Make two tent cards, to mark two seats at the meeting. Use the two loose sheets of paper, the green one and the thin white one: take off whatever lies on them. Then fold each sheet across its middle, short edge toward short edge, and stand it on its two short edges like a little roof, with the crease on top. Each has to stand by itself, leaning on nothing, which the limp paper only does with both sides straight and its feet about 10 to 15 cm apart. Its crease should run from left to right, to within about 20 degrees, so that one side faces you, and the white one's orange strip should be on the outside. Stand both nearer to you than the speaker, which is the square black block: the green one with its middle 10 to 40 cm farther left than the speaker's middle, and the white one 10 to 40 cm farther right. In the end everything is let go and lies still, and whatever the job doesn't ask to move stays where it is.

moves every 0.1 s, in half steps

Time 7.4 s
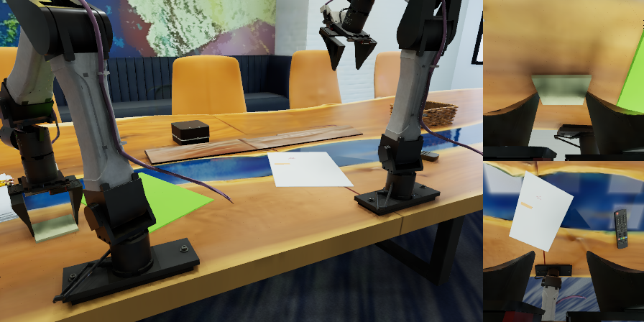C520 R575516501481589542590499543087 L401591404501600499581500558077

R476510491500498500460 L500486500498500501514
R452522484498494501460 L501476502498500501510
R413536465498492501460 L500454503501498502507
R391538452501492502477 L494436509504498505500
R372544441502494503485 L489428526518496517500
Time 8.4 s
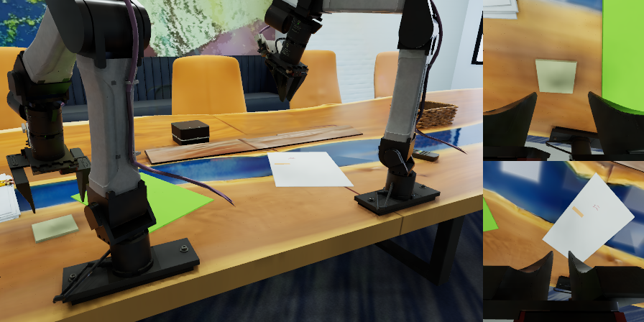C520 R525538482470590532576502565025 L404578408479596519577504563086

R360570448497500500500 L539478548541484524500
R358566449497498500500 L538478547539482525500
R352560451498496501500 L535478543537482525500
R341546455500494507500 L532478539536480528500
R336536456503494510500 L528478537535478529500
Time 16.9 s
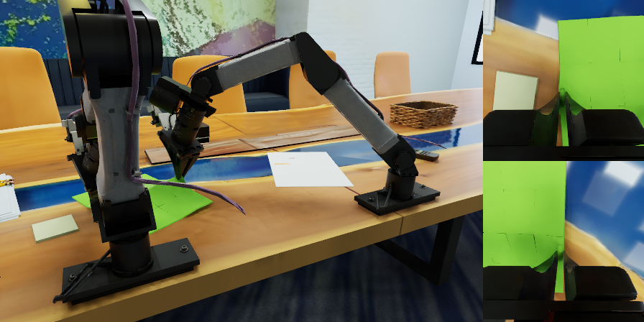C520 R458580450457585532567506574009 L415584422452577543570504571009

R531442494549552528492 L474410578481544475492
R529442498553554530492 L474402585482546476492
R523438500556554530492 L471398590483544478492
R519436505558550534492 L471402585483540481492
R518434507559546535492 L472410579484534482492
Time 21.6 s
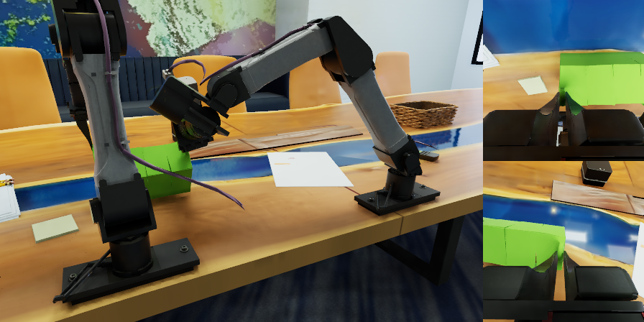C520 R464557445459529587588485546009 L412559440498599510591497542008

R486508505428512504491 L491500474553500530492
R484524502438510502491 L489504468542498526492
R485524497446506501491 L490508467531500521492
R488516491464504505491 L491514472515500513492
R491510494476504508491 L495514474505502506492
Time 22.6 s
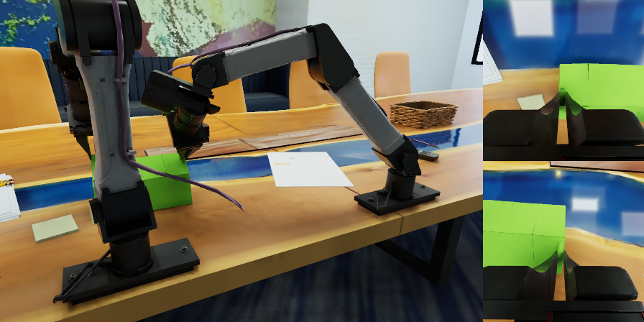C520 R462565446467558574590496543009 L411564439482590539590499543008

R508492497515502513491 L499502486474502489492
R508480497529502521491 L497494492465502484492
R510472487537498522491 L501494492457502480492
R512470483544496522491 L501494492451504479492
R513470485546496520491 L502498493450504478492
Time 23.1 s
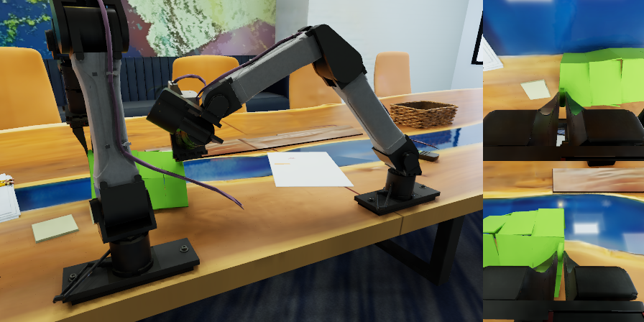C520 R460566447460531586591503541009 L410561438494599512590500543009

R520466493544498515491 L507500492456504478492
R526458501541498504491 L512504496464502479492
R526458501534498495491 L513506498472502483492
R524462499529498488491 L513508498478502487492
R520468500523498487491 L510506497482500489492
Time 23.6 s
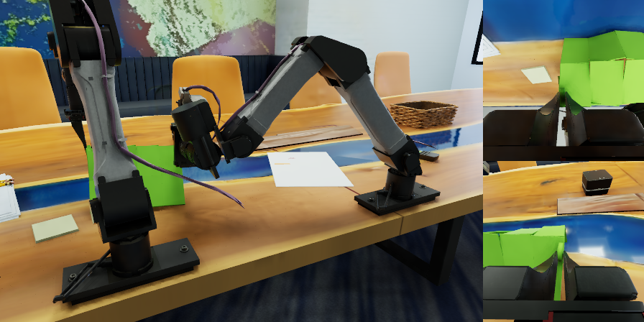C520 R460562447457505590590507542009 L410560437504599490591501542008

R516480501519498485491 L509506496486500491492
R513492500515498486491 L506506495490500493492
R511498502510500487492 L506506495492500493492
R510498500506500491491 L506506495494500495492
R510498500 L505506496
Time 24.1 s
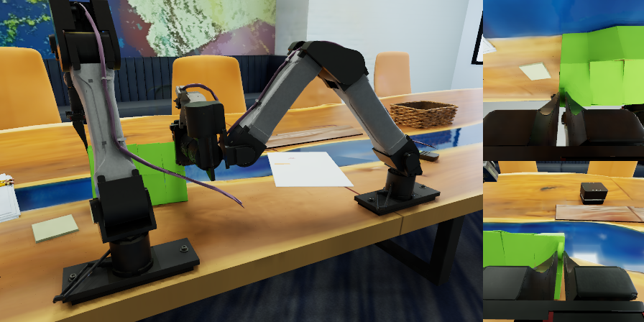C520 R461560447457501590590499543009 L411560437507599484591500541008

R507498500 L503504498
R507498500 L502504499
R506496498
R504496499
R504494499
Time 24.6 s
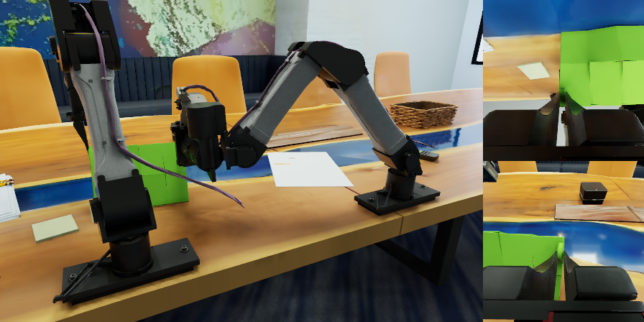C520 R461561447457501590590499543009 L412561436508598483591499541008

R504494499
R504494499
R502494499
R500494500 L496502501
R497490500 L496502501
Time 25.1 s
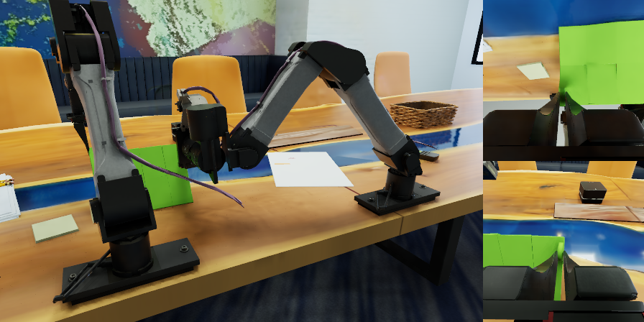C520 R462562446456501590590497544009 L412562437509598483591499542008

R495488504 L497498500
R496488505 L499490498
R496488505 L500490500
R496490505 L500490500
R496486505502500506492 L499488498501500502492
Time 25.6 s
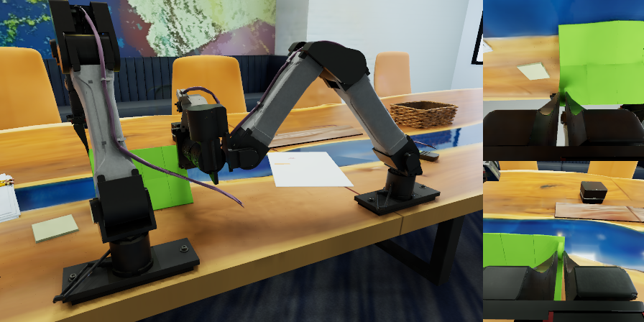C520 R462561445456501590590498544009 L411562437508598482591500542008

R496484505503500508492 L499484498500500500492
R499490506506500501492 L502484499498500497492
R502502506508502494492 L503488498495500496492
R502510506506502495492 L503496498494500495492
R501518504506502491492 L504504499494500495492
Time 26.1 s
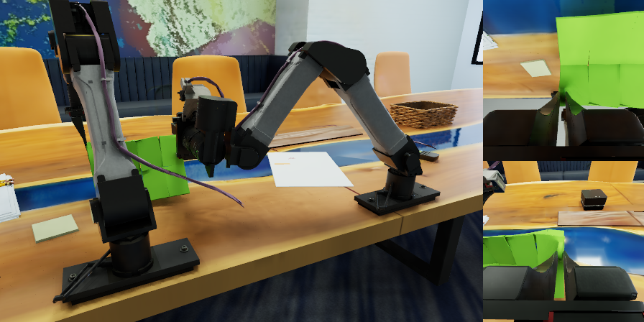C520 R462555446456496590590503544009 L411558437507598483591501542008

R501526504504502489492 L504512499494500495492
R501528504502502493492 L505514496494500495492
R501528504501502494492 L505512496494500495492
R501528504 L505512496494500495492
R501524504 L503510498496500495492
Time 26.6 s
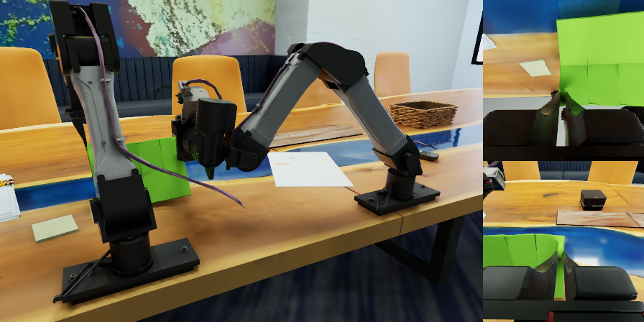C520 R462557446455496589590499545009 L411559437508598481591501542008

R501518504 L504506499
R501510504
R501504502
R501504502
R501504502
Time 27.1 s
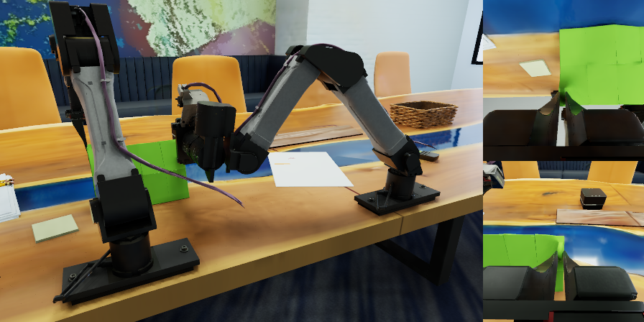C520 R462558446456497590590499544009 L411560437508598480591501542008

R500504503
R501502502
hold
hold
hold
hold
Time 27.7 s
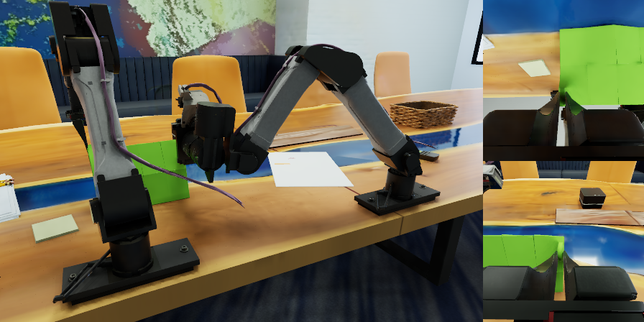C520 R462558446456497590590499544009 L411560437509598480591500542008

hold
hold
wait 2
R499500498502500499517 L500498500500500500517
R499500498502500499517 L500498500500500500517
R497500500502498499513 L498498501500500500514
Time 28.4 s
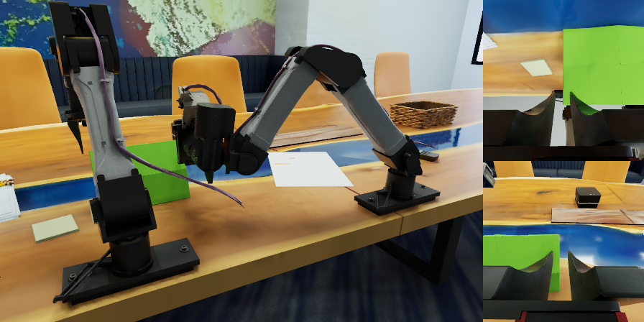C520 R463559447460497591591497540024 L410560436508597479591502541024

R488496494501492502500 L506498505
R486494491501490504500 L508498507
R487494492501492504500 L508498507
R498498474501492502500 L502492516514498502500
R508500454500492500500 L494486525523498507500
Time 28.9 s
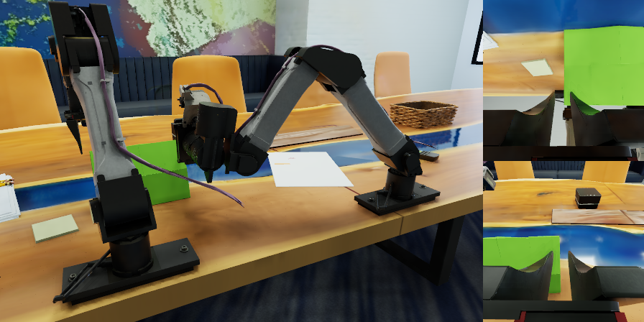C520 R464559447459496591591499541025 L409560437506598480591502541025

R549506462496498498500 L503476538537500512500
R584508469492504496500 L517464545545502516500
R616494510482512503500 L574464552540508513500
R624460544472520526500 L629474558529512505500
R619444558461524557500 L668488563520516500500
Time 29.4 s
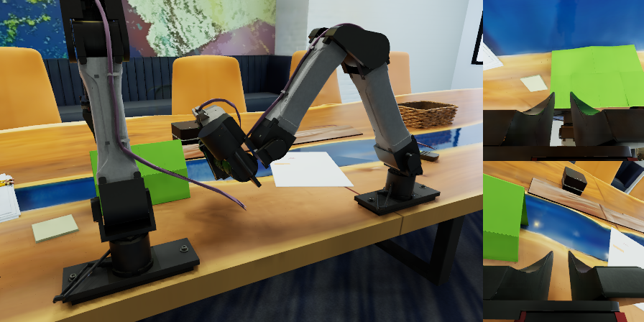C520 R483568446460508591585466540025 L415556445495600503593503537025

R618456569458528567500 L672496565518512497500
R622478575459528561500 L667496561518508497500
R614490571462526556500 L663494559519506495500
R612494565465522544500 L665496558519506495500
R619496568471520527500 L662500558518506497500
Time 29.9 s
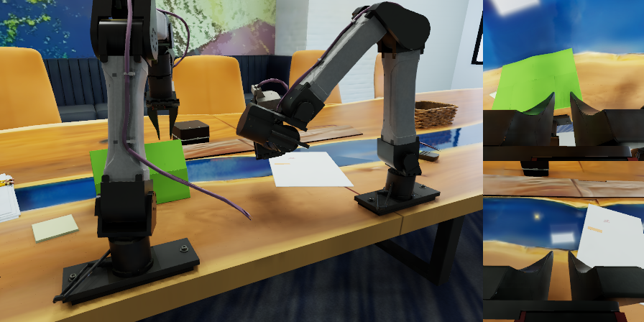C520 R514566464477523594596490526025 L453557460498599516598499520025

R625498568473520518500 L662508561518506497500
R626502567474518509500 L659516570519506498500
R626506567475514507500 L655530568516506501500
R626508567475512504500 L653536569516506501500
R625510566476508498500 L653538569516506501500
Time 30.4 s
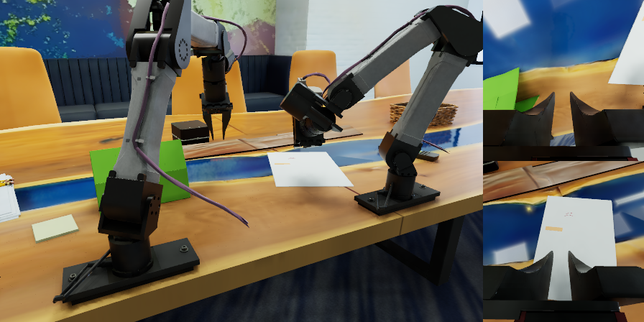C520 R544568481491538592600502509025 L487561472501596526600496508025

R624514564475506494500 L650538569517508499500
R622516561474502492500 L652540568517508499500
R618518559474498492500 L654540567517508499500
R592530548476492495500 L636550560514508499500
R569544538479486496500 L616560547512506499500
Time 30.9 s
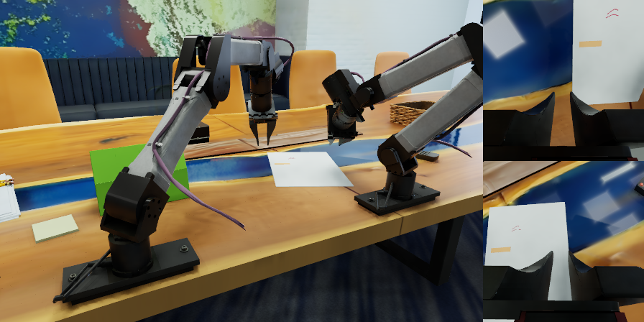C520 R573571496506552585600501493025 L518570486506593536600494497025

R529552515485482497500 L569564528507502500500
R504552502490482497500 L536562515
R489534496494484499500 L515538506
R495514496498490501500 L506528498
R496498501 L505518496
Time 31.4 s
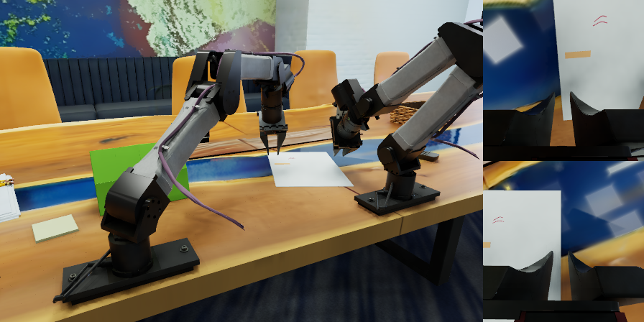C520 R575580497501558582600499500025 L524577488507592538600494495025

R496494501 L506516498
R497492502 L506516498
R497492502 L506516498
R497492502 L508512497
R498494501 L508510497
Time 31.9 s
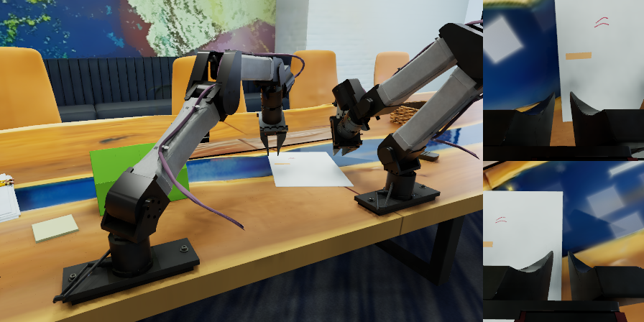C520 R575579497499557582600500501025 L524578489507592539600494497025

L506510495
L503510498
L499508498
L498506501
L498504501
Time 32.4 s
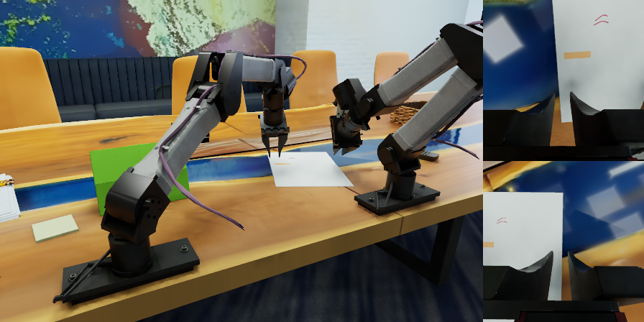C520 R575579497499557582600500501025 L524579488506592538600495497025

hold
L498496501
L498494501
L498494501
L500494500
L500494500
L500494500
L500494500
R501518502 L500512503
R500534503 L498530504
R502552499 L494540502
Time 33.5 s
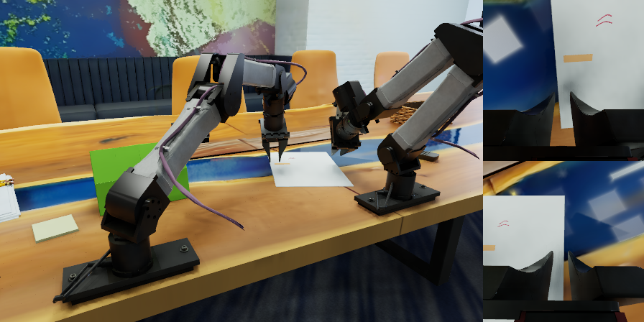C520 R574581498498554584600502501025 L525584489506592538600495497025

R504558495494500495500 L493538500
R504544495495500496500 L496522501
R504532495495500496500 L497512500
R505518496
R503512498 L498496501
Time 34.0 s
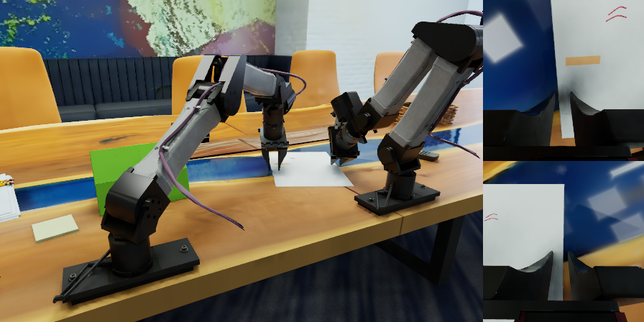C520 R574587498499555583600501501025 L525589488506592538600495497025

R502510496 L497496500
R502510496 L497496500
R504508495 L497496500
R505508496 L497496500
R502508496 L497496500
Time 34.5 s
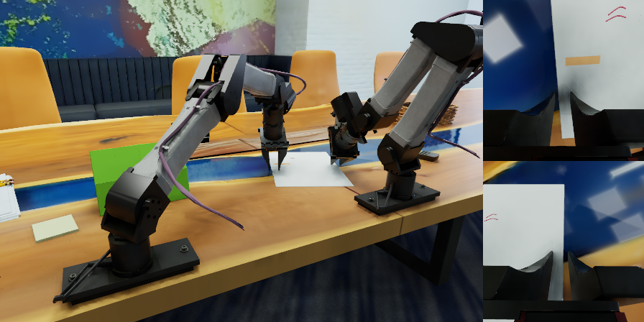C520 R574587498499555583600501501025 L525589488506592538600495497025

R502508496 L497496500
R502508496 L497496500
R504506495 L497496500
R504506495 L498496501
R502506496 L498496501
R502506496 L498496501
R502506496 L498496501
R503504498 L498496501
R503502498 L498496501
R503502498 L500496500
R502504496 L500496500
R500504497 L500496500
R502504496
L500496500
R502502499499500498475 L500496500500498500475
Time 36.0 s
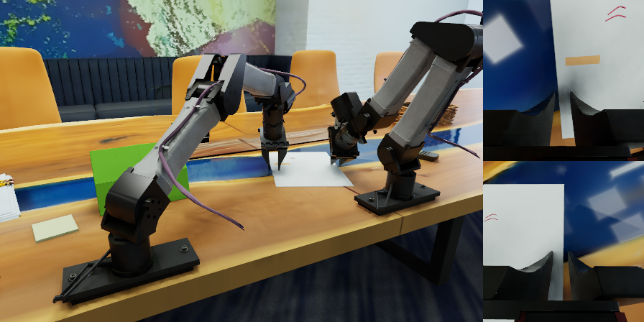C520 R574587498499555583600501501025 L525589488506592538600495496025

R502502499499500498475 L500498500500498500475
R504502499499502498489 L500500503501498502490
R500502500500500500492 L502500503503498500492
R500502500498500501492 L502500503503498500492
R500500500500500500492 L501500502503498500492
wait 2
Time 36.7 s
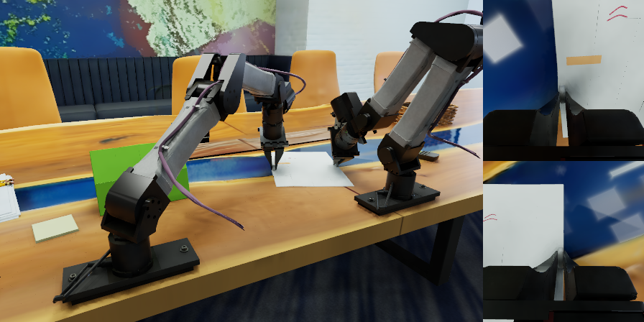C520 R574587498499555583600501501009 L524589488506592538600495497009

hold
hold
hold
R500490503500498500492 L499488498500498500492
R499480506500494500492 L496476495500494503492
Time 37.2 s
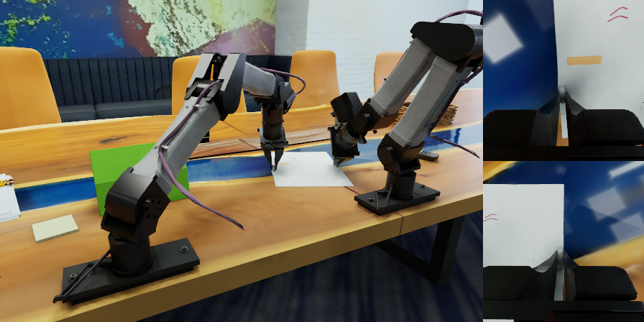C520 R574587498499556583600501501009 L524589488506592539600495498008

R498470514490488500492 L499462488510488503492
R495458526480482500492 L502450486522482503492
R490444540474474499492 L500442480533474507492
R485434549473468498492 L499438476538466511493
R475420559470462497492 L499438476545460516493
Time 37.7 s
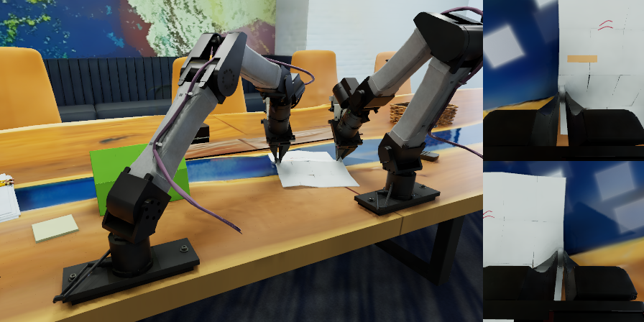C520 R576584499494576564599499511009 L527580483499584554600496508008

R471412565468458497492 L497440477550454520493
R463404571470456497492 L495440481554452522493
R458398580474458499492 L496436485559452521493
R459398581479462499492 L496434491561456521493
R462404579479468499492 L495432494563460520493
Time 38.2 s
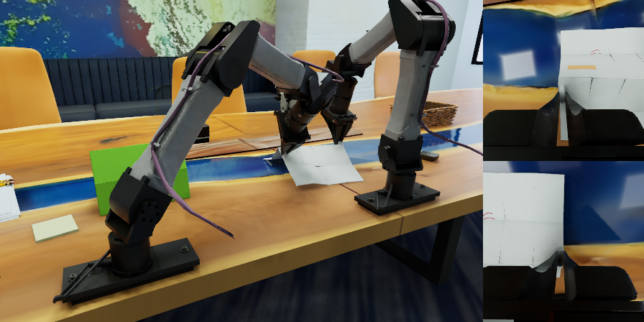C520 R574573502492597525594499533009 L530571478474561575595503530008

R468416570480474497492 L493434498560468520493
R468424564484482495492 L493438500559476521493
R471436555484488495492 L488450501554484522493
R475446549485492494492 L486456498548490524493
R474458542488494494492 L484462495537494529493
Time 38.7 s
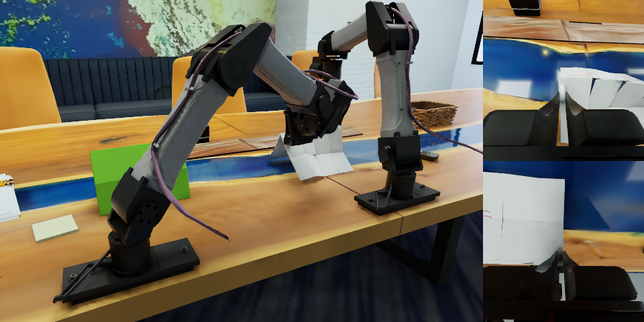C520 R574564506501600495591501540009 L531563480462525589591492541008

R475466539491496494492 L483470491528496534493
R476470538495496496492 L480480487516496538493
R476476538502498499492 L481494485504496542493
R479478539507498500492 L485502487497496540493
R482480536508500501492 L487512490493498538493
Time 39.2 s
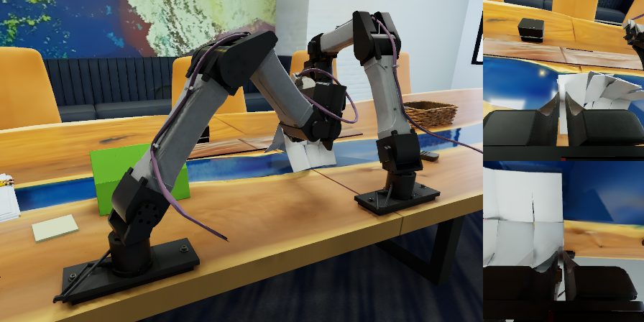C520 R572562506506598479591503542009 L531555479459504591590487541008

R485482536511500502492 L488526491491496534493
R489486536513500500492 L490536493490496530493
R491486534517500499492 L492540493489496526493
R492486536517500499492 L494536495489496521493
R492486536517500499492 L496534495491496517493
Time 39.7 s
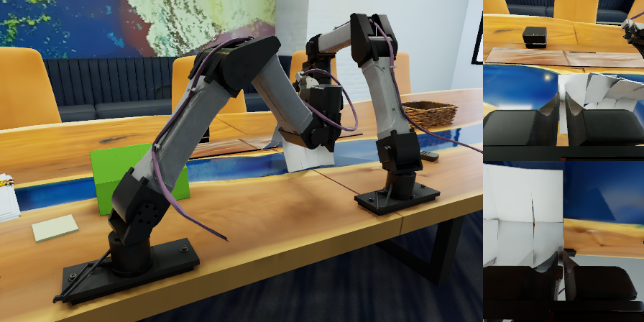C520 R571561506506597477591504542009 L530555479459501591591495541008

R492486536520500500492 L498534497492496513493
R496488528516500498492 L499528498493498510493
R499490518510500497492 L500516500496500505493
R504492515509500498492 L503508500
R503496508 L503506500
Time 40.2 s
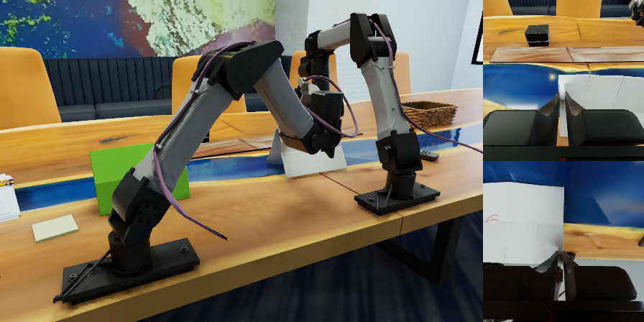C520 R570560510506598483591502542009 L529559478458501591591501542008

R504498502
R503498500
R503498500
R504498499
R504498499
R504498499
R504498499
R504498499
R503498498
R503498498
R503498498
R503498498
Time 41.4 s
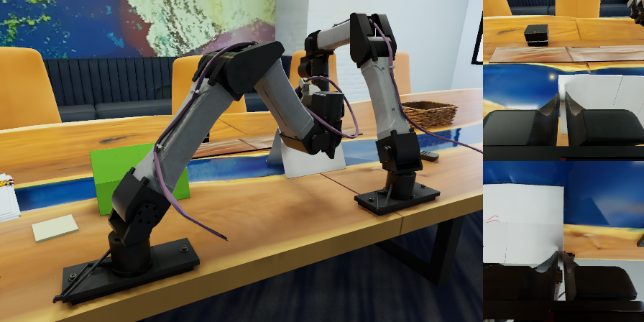C520 R570560510506599484591501542009 L529559478458502591591501542008

R502498499500500500517 L500500500500498500518
R503498498500500500517 L500500500500498500518
R500498497498500501513 L500500500500500500514
R490500493496502505500 L505498504
R484502492496502508500 L508498504
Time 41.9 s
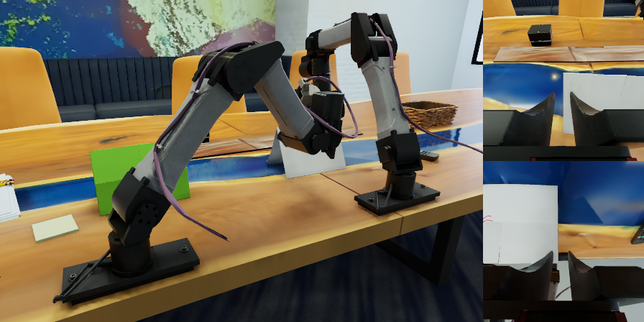C520 R572560511510599486590497543025 L528559478456502590590503544025

R484502492496502508500 L508500504
R483496501506502511500 L514498489
R484490512515500513500 L519498475
R487478525526500518500 L528492451495504496500
R491468532533500520500 L536484432490502493500
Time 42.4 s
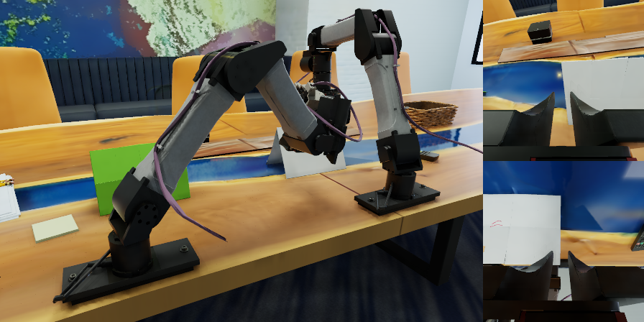C520 R570558514503600497590499543025 L530565473457506590589521541025

R517456535536500521500 L536444438494498469500
R541448534533500520500 L541392461506492435500
R545456526524498515500 L540382487520488414500
R537468519516496511500 L539408498521488416500
R514490509505494506500 L528446501517492437500
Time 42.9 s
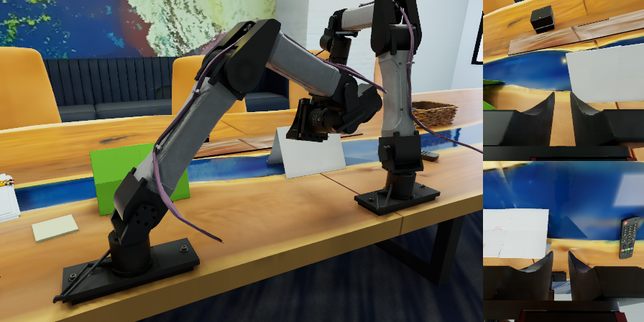C520 R577548521493598519591499541025 L533555465456520588590518541025

R501500504501494504500 L523468500515496456500
R494504502 L512480499509498473500
R494504502 L508480497508498484500
R496504501 L505478496508500487500
R496502501 L505476496507500490500
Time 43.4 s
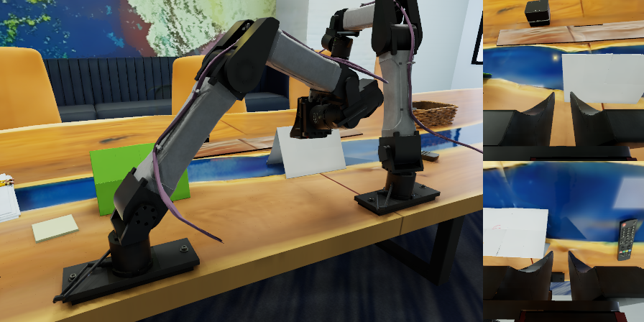C520 R578548521492598519590499543025 L535555465458523588590506542025

R496502501 L502478496506500491500
L499480496504500495500
L498484497
L496490498
L496498498
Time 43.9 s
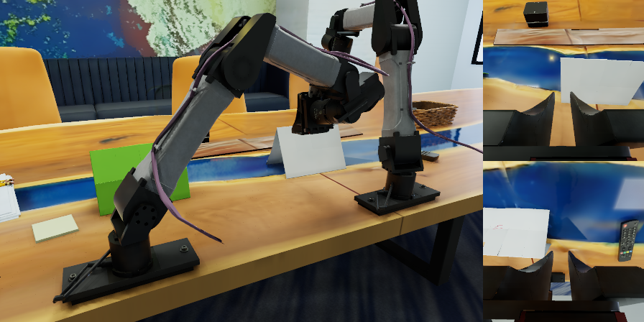C520 R577548521491598519590500543025 L536551465459522588591501542025

L496504498
L496506498
L497504500
hold
hold
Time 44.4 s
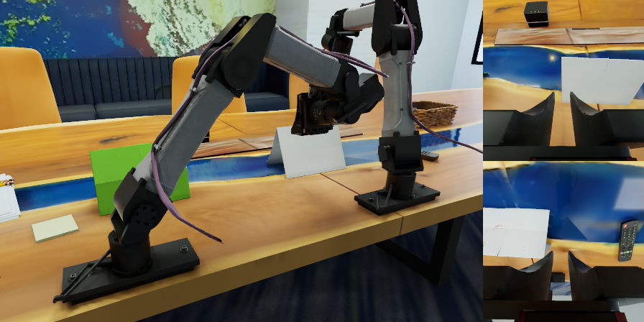C520 R577548521491598519590500543025 L536552465458522588591502542025

hold
hold
hold
hold
hold
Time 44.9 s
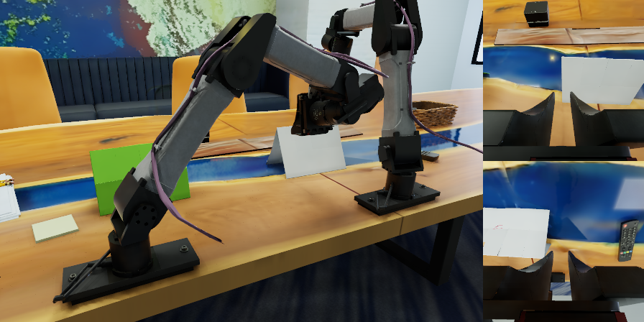C520 R577548521491598519590500543025 L536552465458522588591502542025

hold
hold
hold
hold
hold
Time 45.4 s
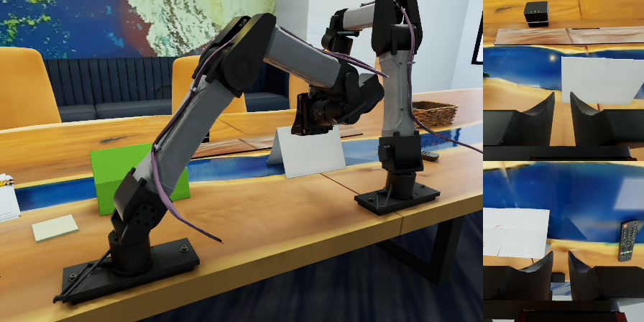C520 R577548521491598519590500543025 L536552465458522588591502542025

done
